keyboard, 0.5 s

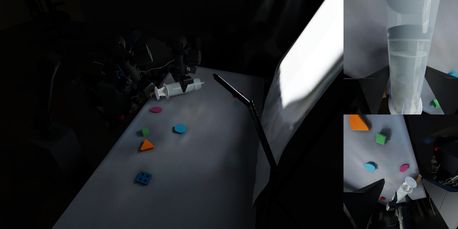R -135 520 739, 24 94 26, -70 -2 71, 86. L 51 623 920, 6 99 -10, 37 -11 -92, 63. Camera 698, 0 67 75, 100 0 0

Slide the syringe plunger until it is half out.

R> d13 f11 w21 i1 e5 j2 L> a14 r3 s22 k2 q2 l2 x41
